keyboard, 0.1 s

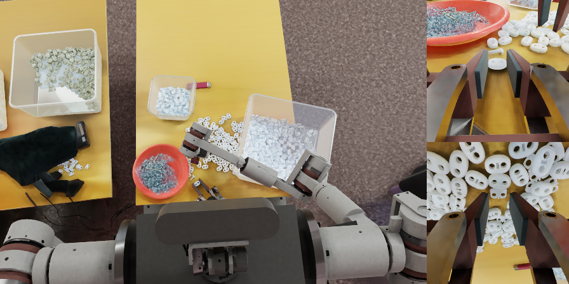R -51 1280 382, 10 94 33, -96 0 28, 23. L -65 1286 242, -55 39 74, 80 0 59, 21. Camera 1302, -1 95 30, 100 1 0

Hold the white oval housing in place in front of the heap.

R> x1 L> x5
